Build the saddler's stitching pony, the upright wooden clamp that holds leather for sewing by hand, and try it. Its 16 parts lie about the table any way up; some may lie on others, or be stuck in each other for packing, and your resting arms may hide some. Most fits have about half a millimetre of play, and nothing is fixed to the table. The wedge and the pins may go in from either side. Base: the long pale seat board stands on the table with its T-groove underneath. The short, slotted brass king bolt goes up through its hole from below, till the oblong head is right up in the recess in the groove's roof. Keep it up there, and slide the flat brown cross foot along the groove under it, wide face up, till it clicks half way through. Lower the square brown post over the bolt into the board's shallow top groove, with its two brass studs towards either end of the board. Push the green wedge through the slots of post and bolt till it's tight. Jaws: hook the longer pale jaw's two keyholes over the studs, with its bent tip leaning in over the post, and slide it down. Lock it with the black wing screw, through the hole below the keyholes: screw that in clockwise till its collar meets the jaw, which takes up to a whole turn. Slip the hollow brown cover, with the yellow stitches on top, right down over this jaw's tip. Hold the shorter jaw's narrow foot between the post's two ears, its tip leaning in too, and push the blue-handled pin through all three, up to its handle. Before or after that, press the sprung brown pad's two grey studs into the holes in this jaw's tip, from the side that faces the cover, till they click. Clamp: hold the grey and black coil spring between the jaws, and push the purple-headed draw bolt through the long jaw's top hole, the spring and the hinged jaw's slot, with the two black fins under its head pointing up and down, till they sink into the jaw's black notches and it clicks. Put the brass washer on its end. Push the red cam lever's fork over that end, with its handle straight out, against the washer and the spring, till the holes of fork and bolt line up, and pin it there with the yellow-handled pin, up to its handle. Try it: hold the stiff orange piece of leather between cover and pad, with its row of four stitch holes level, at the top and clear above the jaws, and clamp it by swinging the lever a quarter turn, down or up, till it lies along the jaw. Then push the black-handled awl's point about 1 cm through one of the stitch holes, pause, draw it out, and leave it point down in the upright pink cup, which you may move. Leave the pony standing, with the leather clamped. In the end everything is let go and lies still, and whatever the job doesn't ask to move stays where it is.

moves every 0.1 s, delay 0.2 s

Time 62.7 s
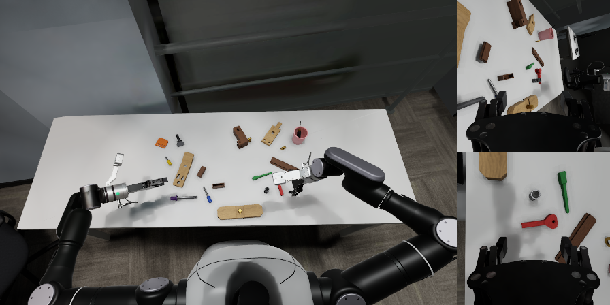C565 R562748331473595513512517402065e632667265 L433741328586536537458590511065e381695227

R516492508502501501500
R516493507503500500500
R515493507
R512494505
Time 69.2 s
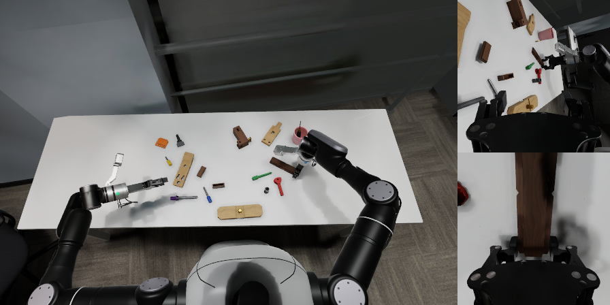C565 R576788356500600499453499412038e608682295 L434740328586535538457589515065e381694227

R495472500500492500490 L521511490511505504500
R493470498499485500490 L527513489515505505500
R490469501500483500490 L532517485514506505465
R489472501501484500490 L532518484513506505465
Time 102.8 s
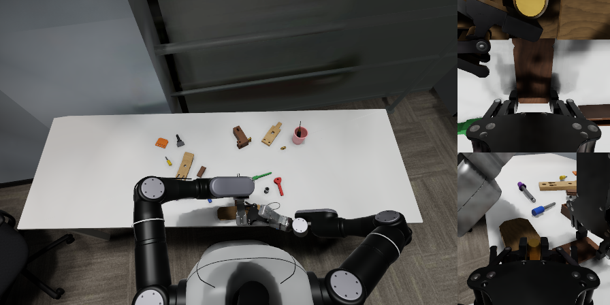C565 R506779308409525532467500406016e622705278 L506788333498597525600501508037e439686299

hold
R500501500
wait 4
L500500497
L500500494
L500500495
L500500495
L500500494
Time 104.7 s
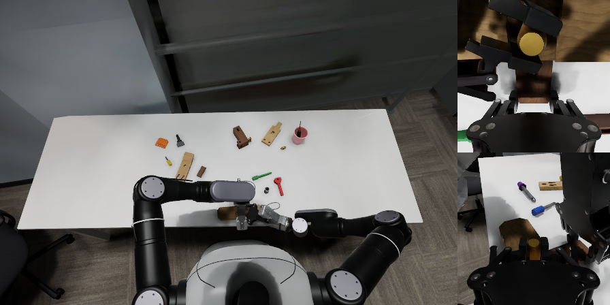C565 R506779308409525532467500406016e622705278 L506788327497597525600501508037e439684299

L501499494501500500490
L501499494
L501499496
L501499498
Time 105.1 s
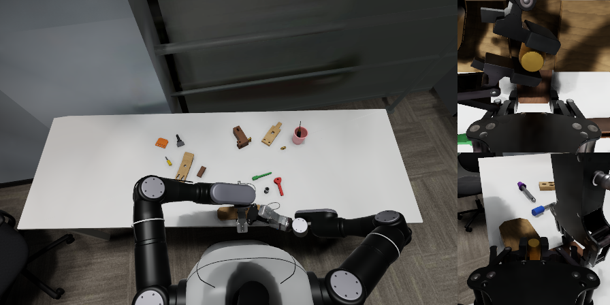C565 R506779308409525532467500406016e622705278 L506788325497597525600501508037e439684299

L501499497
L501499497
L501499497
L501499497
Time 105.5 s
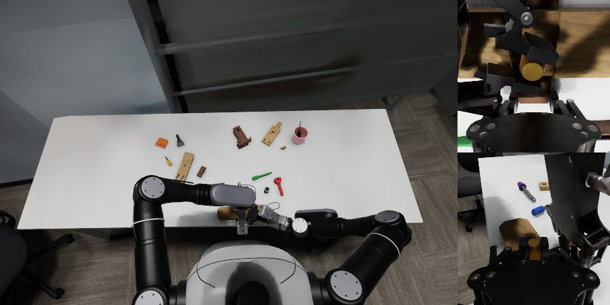C565 R506779308409525532467500406016e622705278 L507788324497597525600501508037e439684299

hold
hold
hold
hold
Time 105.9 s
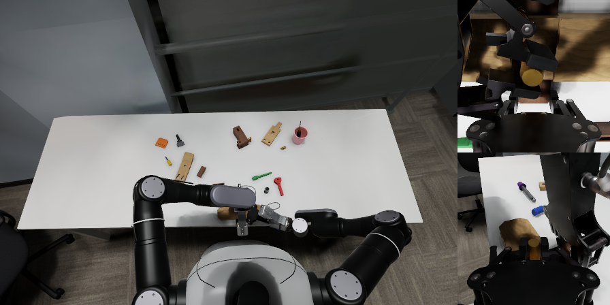C565 R506779308409525532467500406016e622705278 L507788323497597526600501508038e439684299

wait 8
R500500500500500500514 L500500500500500500516
R500500500500500500509 L500500500500500500516
R500500500500500500507 L500500500500500500515
hold
hold
hold
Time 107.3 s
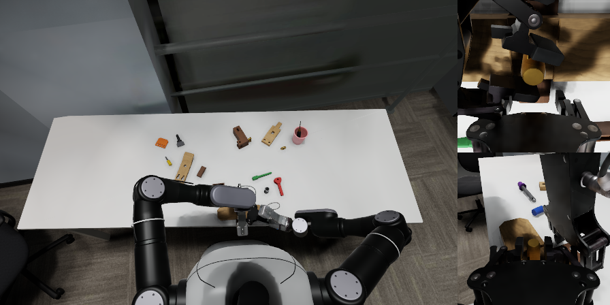C565 R506779308409525532467500406025e623704277 L507788323497597526600501508053e439683299

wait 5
R513497496 L500485498
R525493491 L500470495
R526494490 L501469498
R513490499497502498500 L487476506502498498500
R506486510495504496500 L474481509502495497500e472477490
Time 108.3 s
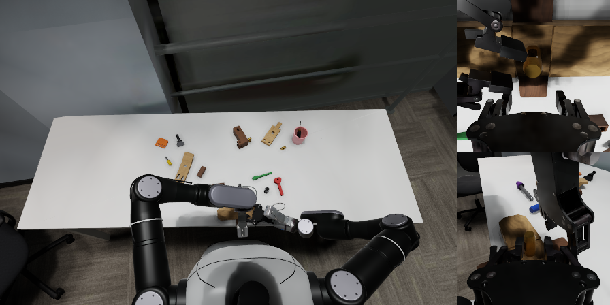C565 R513777306409525533466500406025e626701274 L507780320497597525600501508053e436679298

R504480516496505496500 L466481512502494496500e466476487
R502485510498503498500 L476486510502496498500
R498488515498503497527 L475487510502496498500
R497489524496505496527 L471485509502496498500
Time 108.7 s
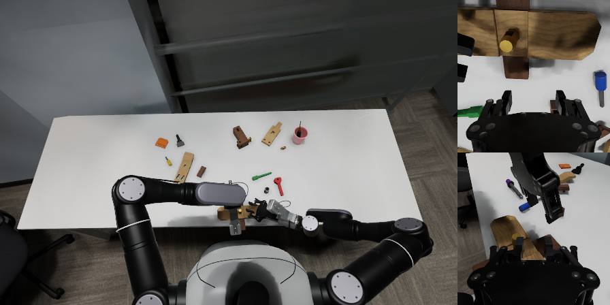C565 R516772312414533538459497409029e630695271 L496773323500596526599496513053e425672293

R496483532497506496518 L464483512502495498500
R496488520498504497500 L476488510501497498500
R496490520498503498500e498501502 L476488510501497498500
R497493526497504497500e496502505 L471485510501497498500
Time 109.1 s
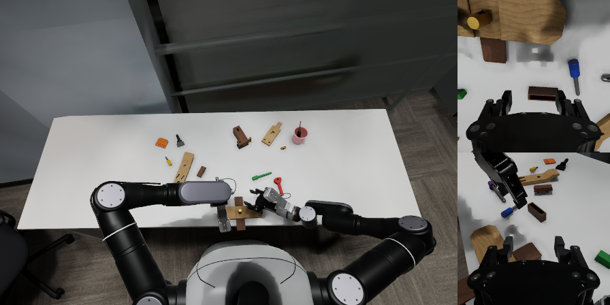C565 R515768323419540543452495413051e629693272 L486768325502596527598493517053e414669286

R496491533497505497500 L465482512502496498500
R497494522498503498500 L476487510502497499500
R497495523499503498500 L476487509501497499500
R498497528498505497500 L471484510501497498500
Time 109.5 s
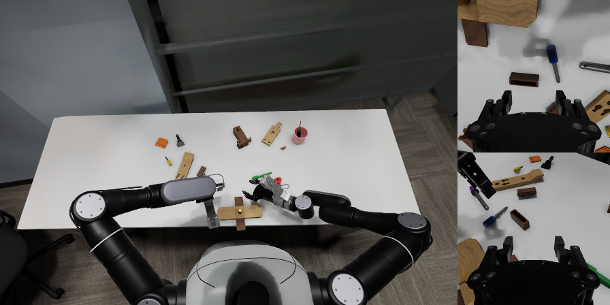C565 R514765334423545546446494416051e627692275 L476763327503596528598491519053e405667278

R497494534498505496500 L465481512502496497500
R497496522499503498500 L476487509502497498500
R497496524499503498500 L476487509501497499500
R497499528497504497500 L471484509501497499500
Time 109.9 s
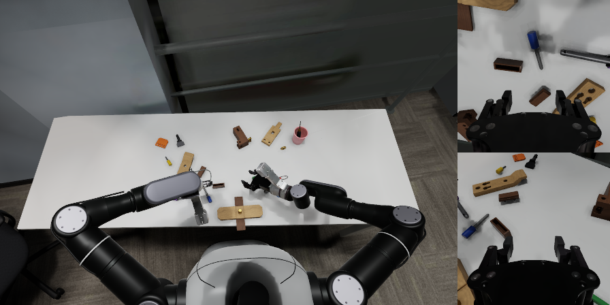C565 R514764344428549549441494419051e624692280 L466758329505596529597488522053e398666271

R497496535498505497500 L464481513502495498500
R498498523499503498500e492506508 L475487511502496498500
R498499523499504498500e491507508 L475487510501496499500
R497502528497505498500 L470484510501497499500
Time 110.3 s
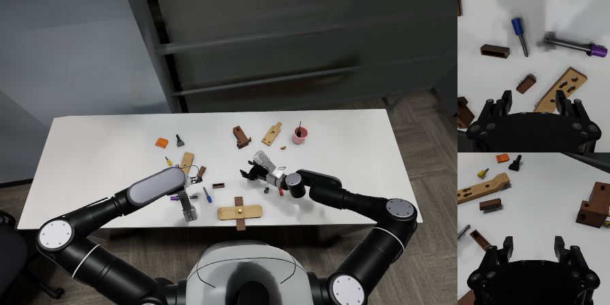C565 R513763356434554552435494424051e619692285 L455752332506595530596486525053e392667261

R496500534497505497500 L464481513502496498500
R498499524499503498500 L474486510501496498500
R498500523499503498500 L474487509501496498500
R498504528498505497500 L469484509501497498500
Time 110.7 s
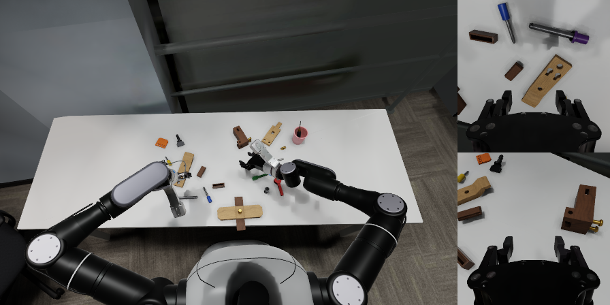C565 R512764367439558554430494428051e613693290 L445746334508595530595484527053e388668254

R497502534498506497500 L463482512502495498500
R498501523499504498500 L475487510501496498500
R498503524498504497500 L475487509501496498500
R498506528497506496500 L469485509501496498500
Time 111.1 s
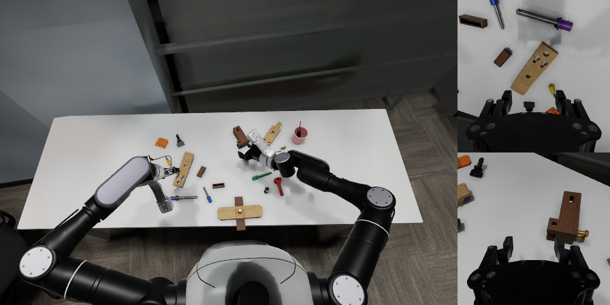C565 R512765378445561557425495434051e606694295 L435741336509595531594481530053e385670248

R497505534498507496500e474511513 L463482511502495497500
R498504523499505498500e483510507 L474487509502496498500
R498508521498506498500 L474488509501495497500
R499512522497507496500 L472488509501495496500
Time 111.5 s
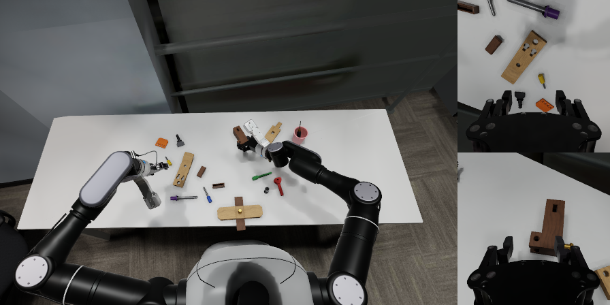C565 R511766388452565560420497440051e598696299 L425737339510594532592479533053e384671245

R497511522497507496500 L470488510501494497500
R498509518498506497500 L476490507501495497500
R498506511499504499500 L483493506501497498500
R498508507499502499500 L490496504
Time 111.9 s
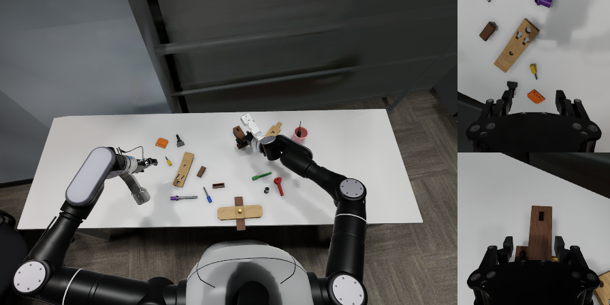C565 R511770397462569562415499448051e590698302 L416733341513594533589475538053e383672243

R498511506 L496497502
R497511505499501499500 L497498501
R499510504 L497498502
R498509503499501499500 L497499502
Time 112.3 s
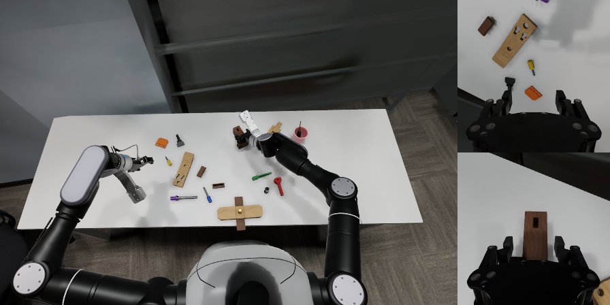C565 R510772401464570562413500451051e584699303 L414732341513593533589474538053e383673242

R498509503 L498499502
R497509502499501499500 L498499501
R498508502
R498506500
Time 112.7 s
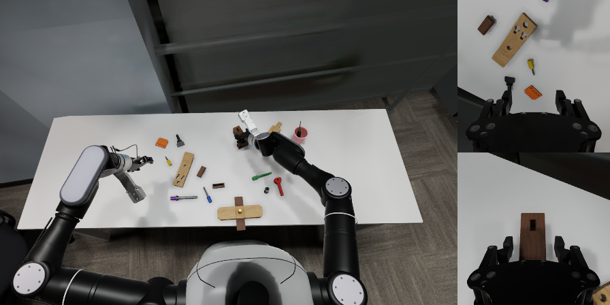C565 R510774403466570563412500452051e581700303 L414732342513593534588474539053e383673242

R499505499
R499504498
R498503497
R498503497
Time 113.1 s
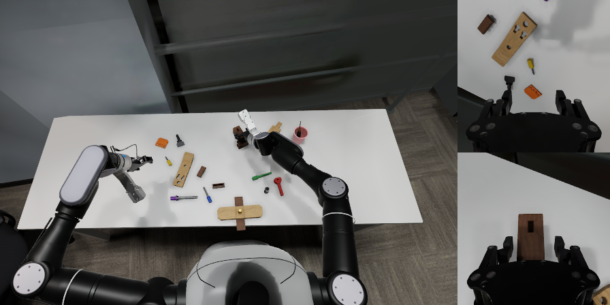C565 R510775403467570563412501453051e580701303 L413732342513593534588473539053e383673242

R498503497
R499502498
R499501499
hold
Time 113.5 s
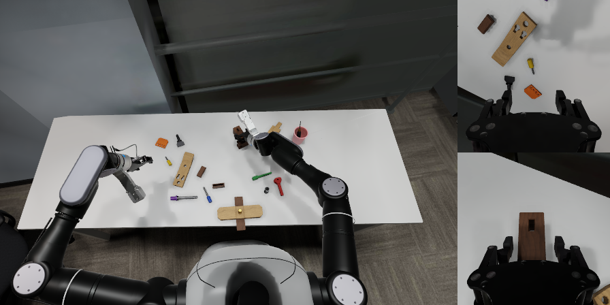C565 R509776403467571562412501452051e579701303 L413732342513593534588473539053e383673242

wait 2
R499507503
R498511505
R498511505
R499508505
R499507505
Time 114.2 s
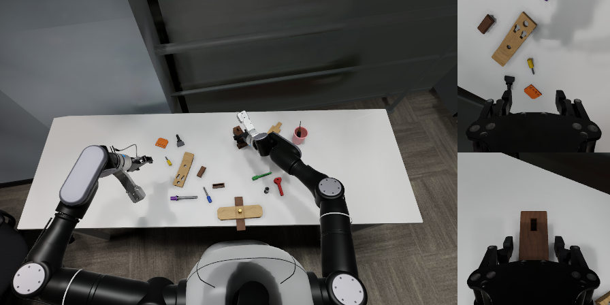C565 R508779404466571562412500452051e576702303 L413732342513593534588473539053e383673242

R499507504
R499506504
R499506504
R499506504
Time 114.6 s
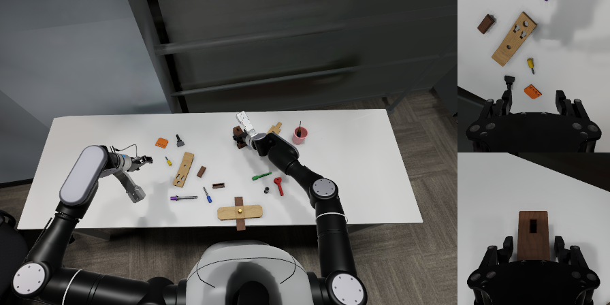C565 R508782405466571562412500452051e572704303 L413732342513593534588473539053e383673242

R500504502
R501502501500500500460
R501500501500500500460
R500499501500500500461
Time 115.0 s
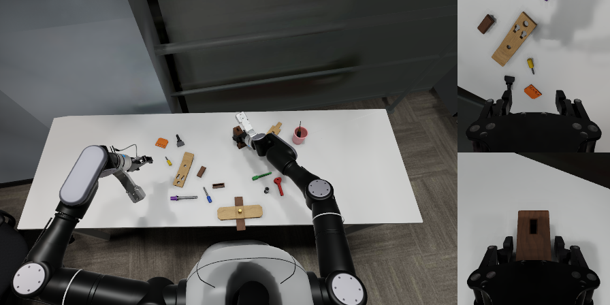C565 R507784406466571562412500452038e570705303 L413732342513593534588473539053e383673242

R500499501500500500465
R500499501500500500465
R500499501500500500465
R500499501
